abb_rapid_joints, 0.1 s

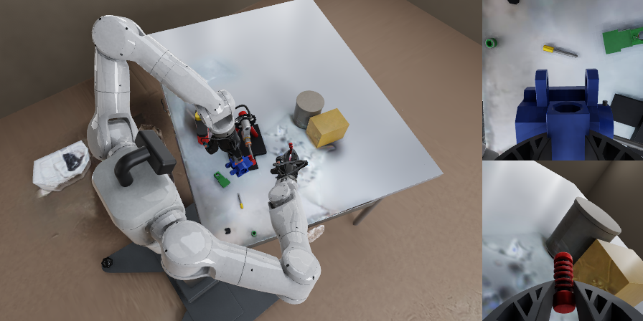R joints -15 -41 -21 -98 43 -4 -18, 544 -38 130, 72 64 -27, 66 -52 55, 15. L joints -60 -66 45 -123 -18 -23 -39, 314 18 244, 12 -21 -97, 15 97 -19, 25. Camera -6 -449 1199, 30 41 -86, 81 -59 0
T_ROB_R: MoveAbsJ [-15.2,-40.6,-20.9,-98.0,43.1,-4.2,-18.3], vmax, fine, tool0;
T_ROB_R: g_MoveTo 15.1;
T_ROB_L: MoveAbsJ [-60.0,-65.6,45.0,-123.1,-17.9,-22.8,-39.3], vmax, fine, tool0;
T_ROB_L: g_MoveTo 25.1;

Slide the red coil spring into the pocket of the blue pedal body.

T_ROB_R: MoveAbsJ [-14.3,-40.1,-21.6,-99.3,39.1,-4.7,-18.7], vmax, fine, tool0;
T_ROB_R: g_MoveTo 0.0;
T_ROB_L: MoveAbsJ [-58.8,-67.5,45.2,-120.9,-22.4,-22.3,-40.7], vmax, fine, tool0;
T_ROB_L: g_MoveTo 0.0;
